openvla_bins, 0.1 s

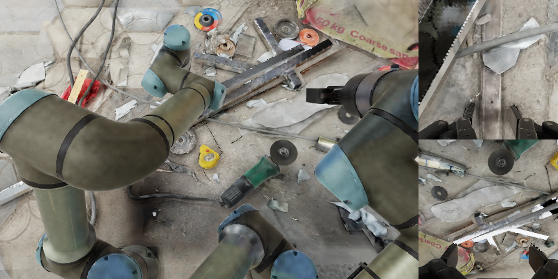R 265 -97 613, 1 -18 98, -100 2 2, 88. L -111 -189 1081, -8 28 96, -84 -53 8, 45. Camera 974, 1 -33 -94

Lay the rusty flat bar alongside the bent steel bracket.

128 128 128 128 128 128 255 128 128 128 128 128 128 11
